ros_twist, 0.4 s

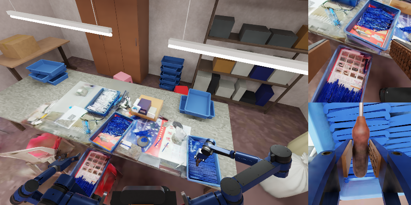R 353 -449 117, 0 1 -100, -33 -95 -1, 22. L 315 521 337, 77 -7 -64, -1 -99 11, 75. Camera -105 -18 1298, 71 -3 -71, -1 -100 3

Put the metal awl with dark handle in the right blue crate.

right_twist: {linear: {x: 0.002, y: 0.000, z: -0.044}, angular: {x: 0.00, y: 0.00, z: 0.00}}
right_gripper: {position: 0.000}
left_twist: {linear: {x: 0.000, y: 0.000, z: 0.000}, angular: {x: 0.00, y: 0.00, z: 0.00}}
left_gripper: {position: 0.075}
